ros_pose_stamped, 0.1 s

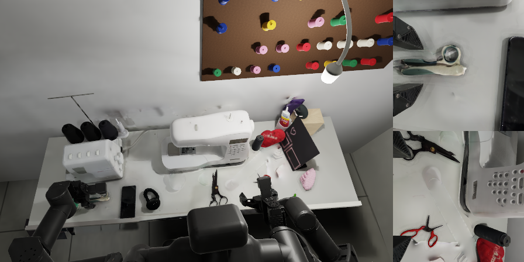R 268 -224 167, 56 8 -83, 15 -99 1, 108. L 298 563 18, 0 0 -100, -99 -11 0, 56. Camera 20 45 1293, 45 -2 -89, -5 -100 -1
right_pose: {position: {x: 0.2677, y: -0.2240, z: 0.1670}, orientation: {x: -0.953, y: -0.071, z: -0.295, w: 0.018}}
right_gripper: {position: 0.1080}
left_pose: {position: {x: 0.2978, y: 0.5635, z: 0.0183}, orientation: {x: 0.744, y: -0.668, z: 0.001, w: 0.000}}
left_gripper: {position: 0.0560}

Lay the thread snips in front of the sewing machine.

left_pose: {position: {x: 0.2969, y: 0.5636, z: 0.0123}, orientation: {x: 0.745, y: -0.667, z: -0.001, w: 0.000}}
left_gripper: {position: 0.0556}
